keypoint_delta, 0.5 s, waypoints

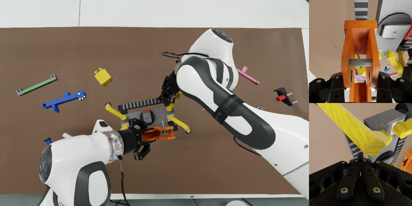R 32 678 100, -43 82 -37, 3 -40 -91, 0. L -9 600 -50, 61 78 10, -17 2 98, 39. Camera 748, 0 99 11, 100 0 0

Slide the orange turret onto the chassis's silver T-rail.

R500500500500499496500502504 L491524503514491468501493545
